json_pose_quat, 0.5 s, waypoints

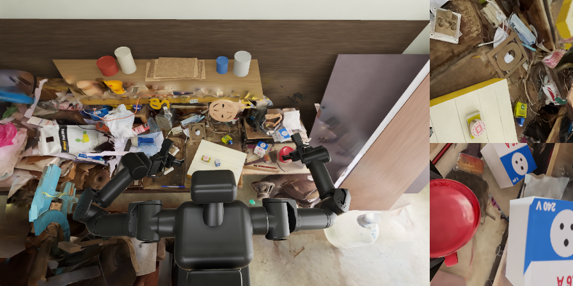R 463 -481 58, 42 23 -88, 43 -90 -3, 82. L 413 193 173, 58 -40 -70, -57 -82 0, 106. Camera -149 12 1321, 49 -3 -87, -2 -100 2
{"right": {"position": [0.463, -0.481, 0.058], "rotation": [0.067, -0.947, -0.208, -0.237], "gripper": 0.082}, "left": {"position": [0.413, 0.193, 0.173], "rotation": [0.115, 0.881, -0.276, 0.367], "gripper": 0.106}}

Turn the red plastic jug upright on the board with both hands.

{"right": {"position": [0.448, -0.454, 0.096], "rotation": [0.237, -0.837, -0.302, -0.390], "gripper": 0.070}, "left": {"position": [0.413, 0.194, 0.173], "rotation": [0.115, 0.881, -0.275, 0.367]}}
